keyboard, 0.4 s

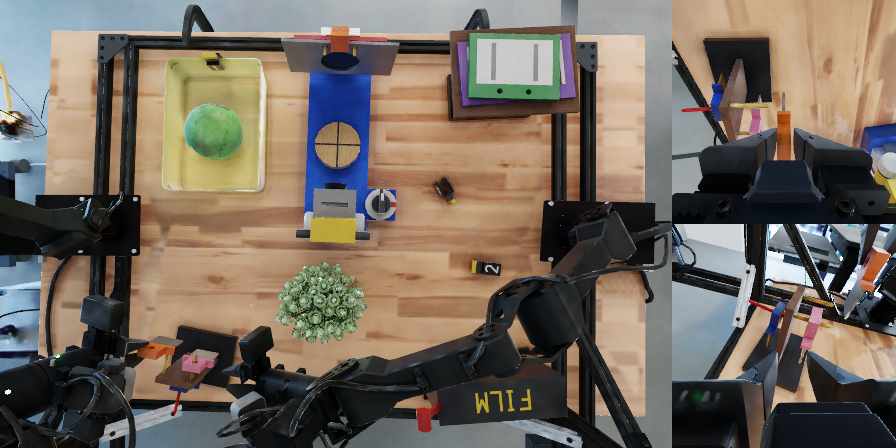R -182 605 -236, -88 48 -3, -14 -19 97, 24. L -303 545 -172, 31 95 -1, 18 -5 98, 12. Camera 737, -2 100 3, 100 2 0

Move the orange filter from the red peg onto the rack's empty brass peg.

L> d1 f18 w3 i1 x12
